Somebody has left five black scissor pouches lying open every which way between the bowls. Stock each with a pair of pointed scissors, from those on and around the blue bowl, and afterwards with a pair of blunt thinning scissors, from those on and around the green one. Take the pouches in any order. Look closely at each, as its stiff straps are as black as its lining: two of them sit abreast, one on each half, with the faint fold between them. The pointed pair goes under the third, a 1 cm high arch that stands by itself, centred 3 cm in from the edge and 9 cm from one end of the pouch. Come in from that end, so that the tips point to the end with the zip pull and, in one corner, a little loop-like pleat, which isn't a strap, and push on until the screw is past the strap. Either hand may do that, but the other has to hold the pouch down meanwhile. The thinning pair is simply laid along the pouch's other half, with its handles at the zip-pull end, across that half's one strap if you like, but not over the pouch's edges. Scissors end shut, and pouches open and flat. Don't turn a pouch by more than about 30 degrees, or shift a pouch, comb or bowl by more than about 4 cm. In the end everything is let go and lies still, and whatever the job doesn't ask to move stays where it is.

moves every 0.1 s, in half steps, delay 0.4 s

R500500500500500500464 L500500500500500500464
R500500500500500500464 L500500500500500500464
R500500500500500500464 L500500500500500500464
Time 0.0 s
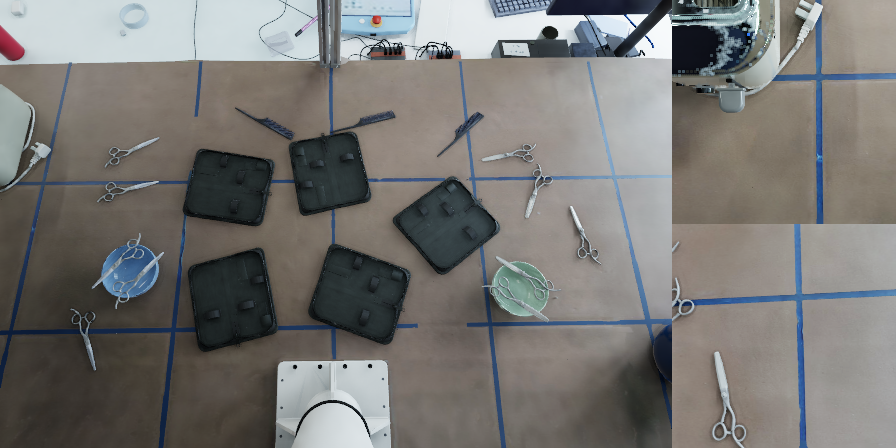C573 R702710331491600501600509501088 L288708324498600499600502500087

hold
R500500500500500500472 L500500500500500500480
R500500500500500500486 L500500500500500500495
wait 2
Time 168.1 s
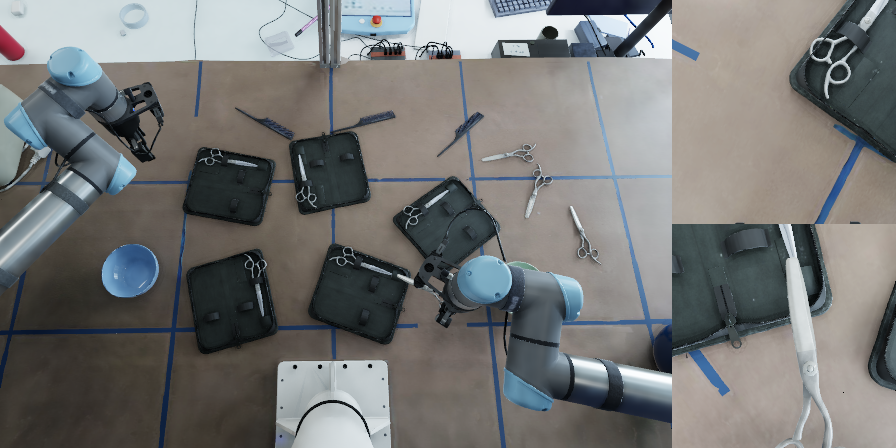C573 R567743278508600499555496584057 L380736372500600500547501412072

R341510449498488496490
R385506460498492498490
R429502473
R464502485
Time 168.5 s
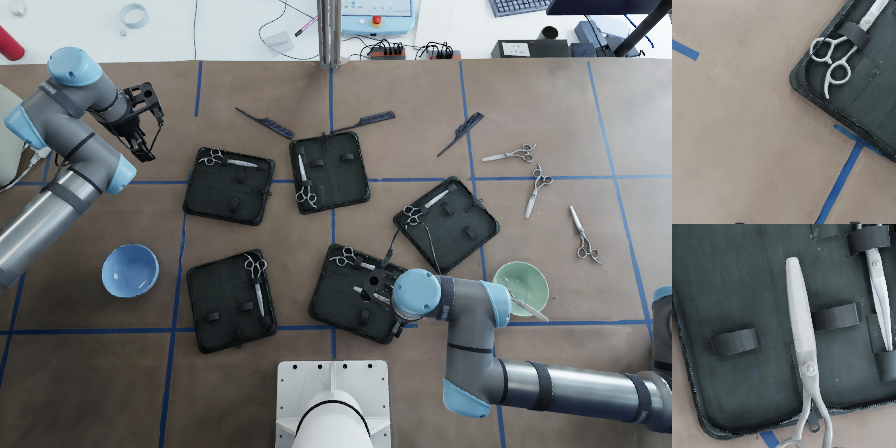C573 R542749272511599499549496587057 L380736372500600500547501412072

R484502492
R492502496
R498502498
hold
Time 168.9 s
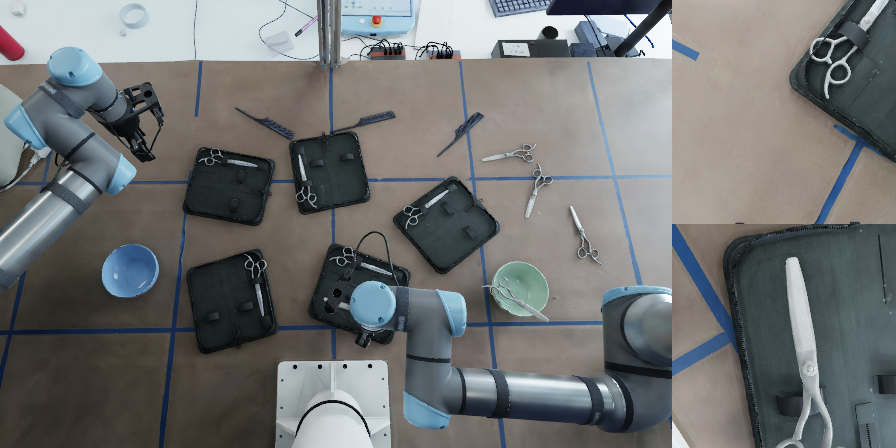C573 R526750267512599498546496589057 L380736372500600500547501412072

hold
hold
hold
hold
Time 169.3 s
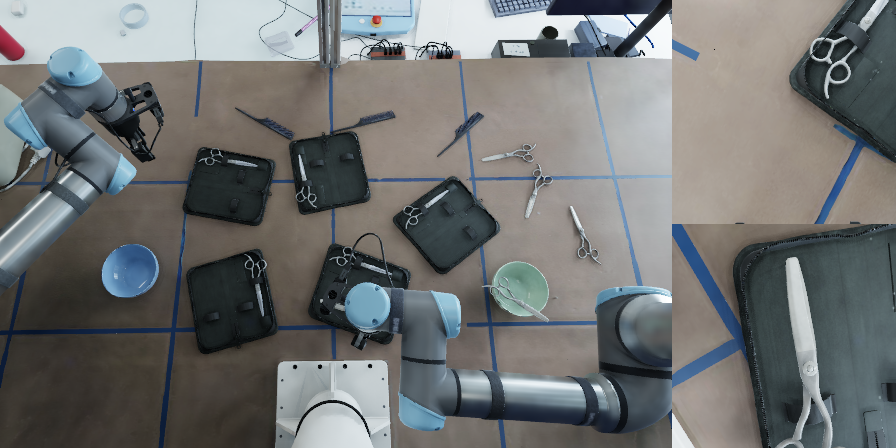C573 R525750267512599498545496589057 L380736372500600500547501412072

R496508502
R494518502
R492526504
R490530504
R492526502
R494524502
R494522500
R496520500
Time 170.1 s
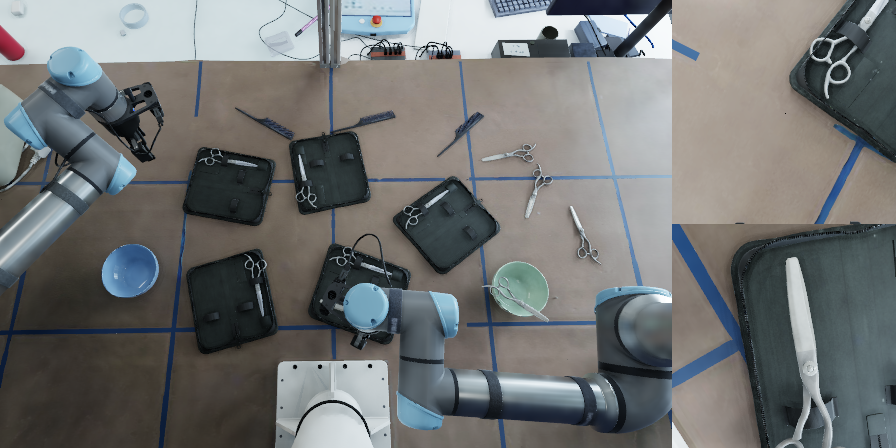C573 R524752267512599498545496589057 L380736372500600500547501412072

R496518500
R496512500
R498508500
R498504500500498500514
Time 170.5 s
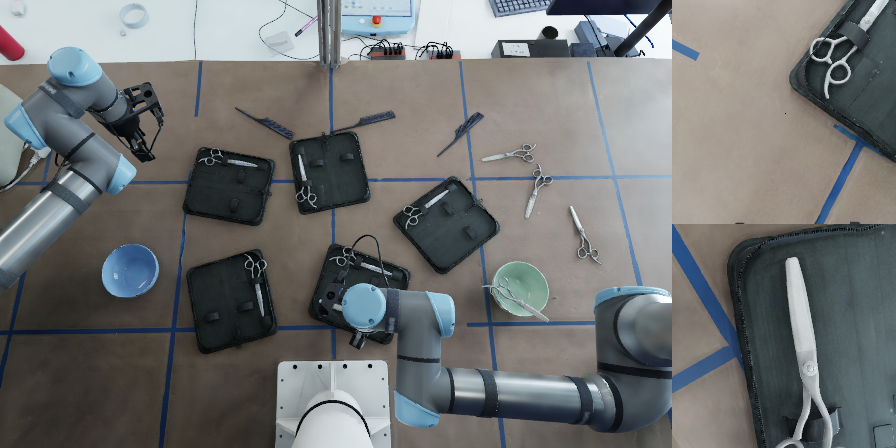C573 R524755267512599498545496589057 L380736372500600500547501412072

R498500500500498500511
R498500500500498500511
R498500500500500500511
R498494500500500500510
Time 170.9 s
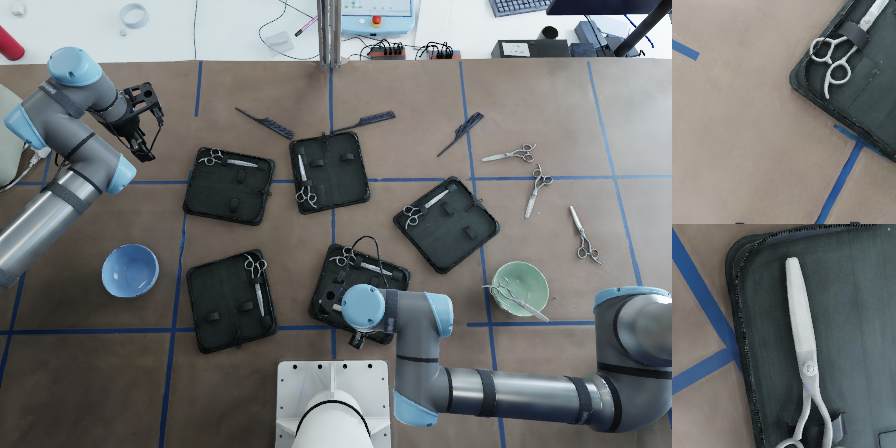C573 R524757267512599498545496589057 L380736372500600500547501412072

R498490500
R500478500
R500468500
R498460500
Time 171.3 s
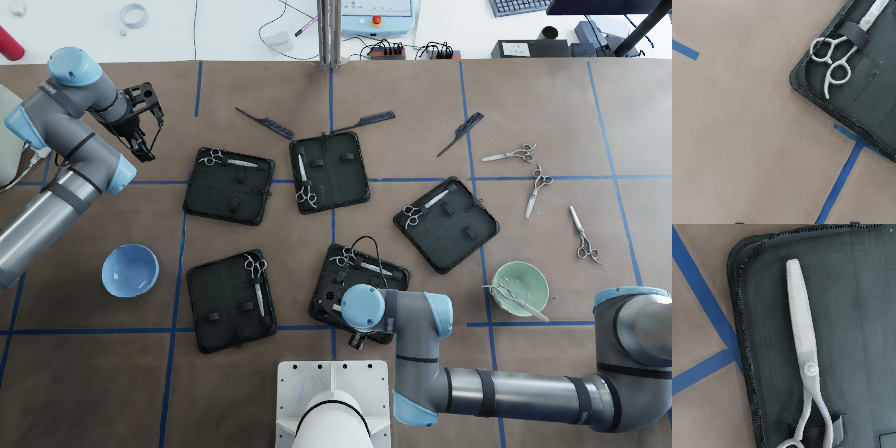C573 R524757267512599498545496589067 L380736372500600500547501412072

R500456500
R500464502
R500474502
R500484502
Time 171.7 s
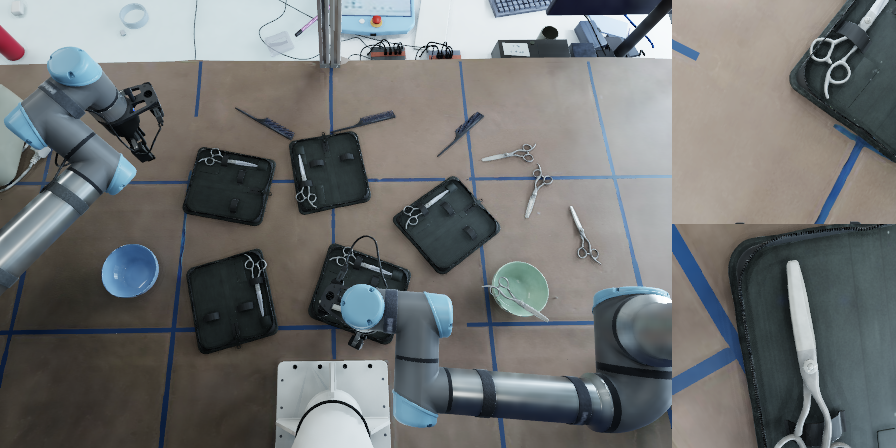C573 R524755267512599498545496589067 L380736372500600500547501412072

R498490502
R498494502
hold
hold
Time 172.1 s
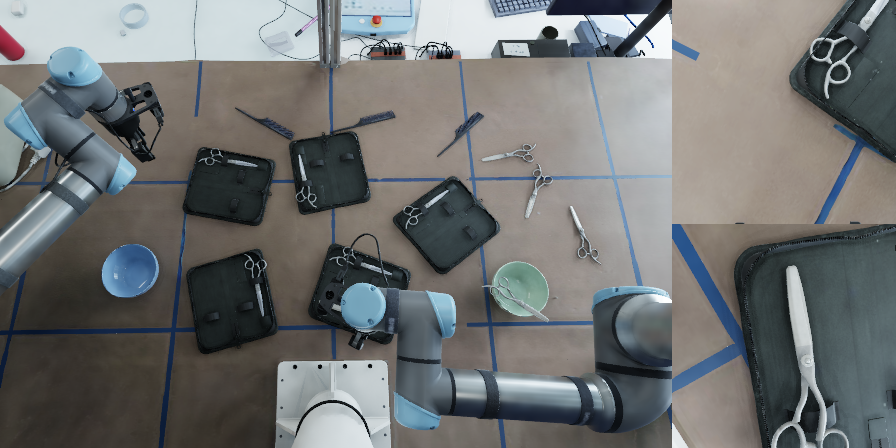C573 R524751267512599498545496589067 L380736372500600500547501412072

hold
hold
hold
R522502520500502500500
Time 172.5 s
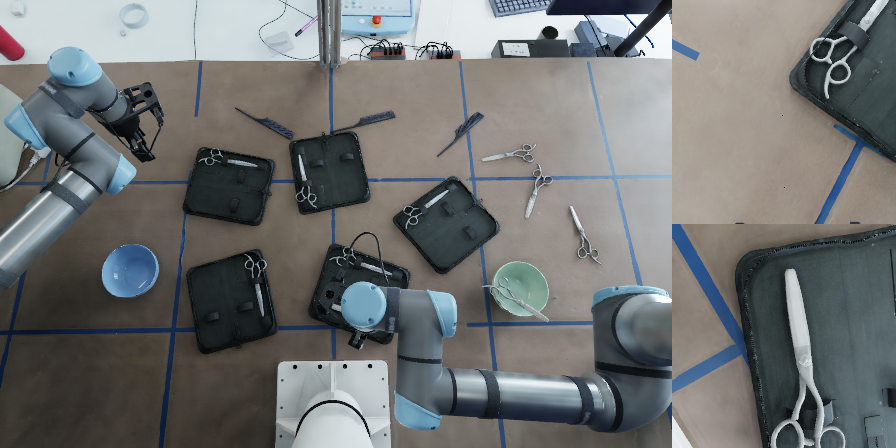C573 R523750267512599498545496589067 L380736372500600500547501412072

R581498570502510498500
R671486635502522496500
R659484625502520496500
R733462665504530496500
R685466624502524498500
R749440647504534498500
R696448608502526498500
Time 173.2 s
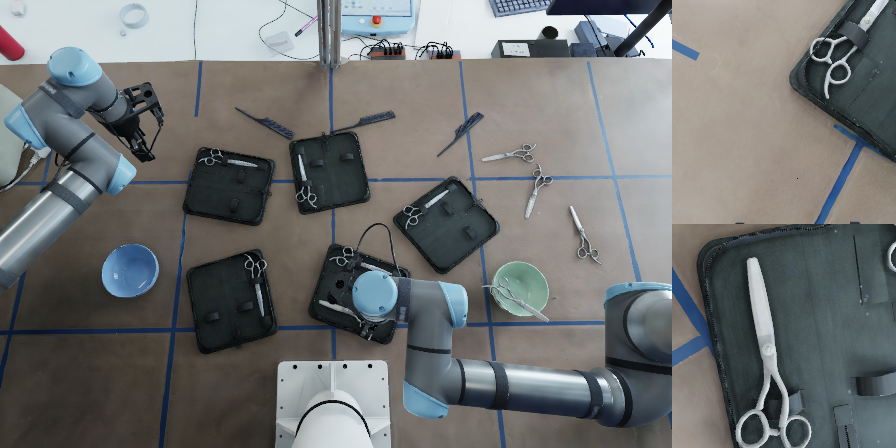C573 R532750275513599498548495587067 L380736372500600500547501412072

R748420617504534500500
R692434584502526500500
R724414581504532502500
R723406566504532504500
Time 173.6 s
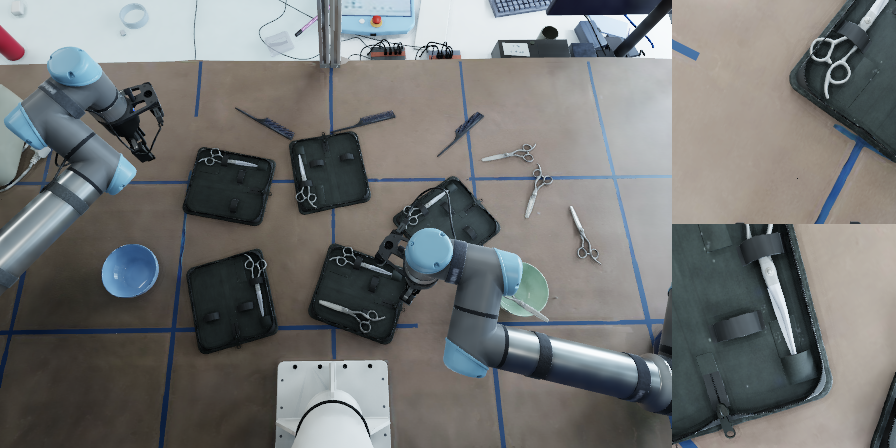C573 R560745294514599498559493580067 L380736372500600500547501412072

R695412548504528504500
R643432529502522504500
R588456514502514502500
R546476507500508502500
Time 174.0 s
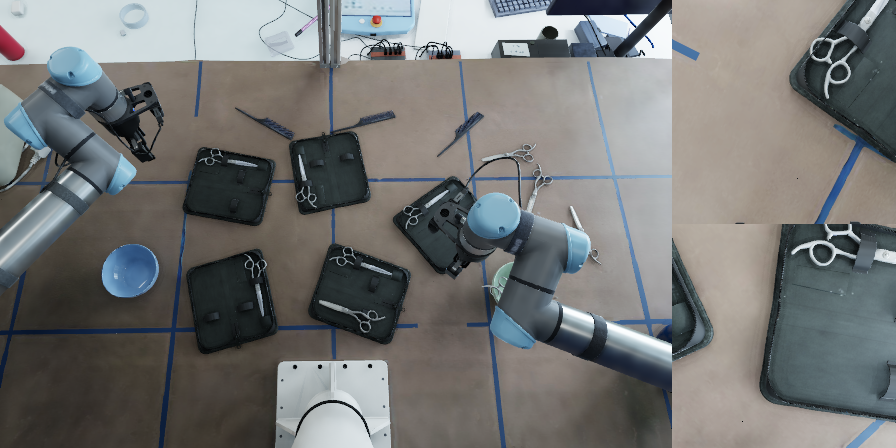C573 R583737304514599497568493573067 L380736372500600500547501412072

R522488502
R510494500
R506496500
hold
